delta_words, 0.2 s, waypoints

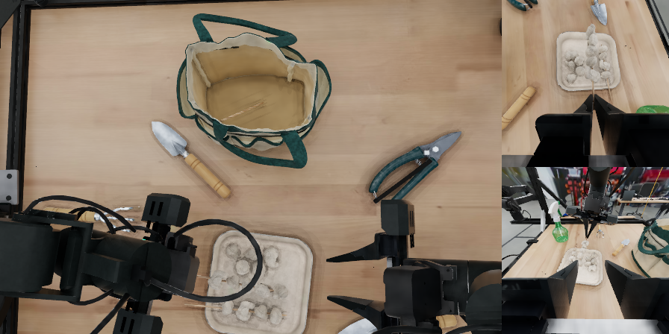R 60 563 -68, -92 40 0, 0 -1 100, 40. L -137 633 -72, 47 86 -21, -18 -14 -97, 1. Camera 706, -8 99 12, 100 8 0

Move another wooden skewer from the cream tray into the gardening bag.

R right 0 tipaway 0 open 1 L up 12 away 9 tipaway 7 cw 5 tipleft 1 close 1
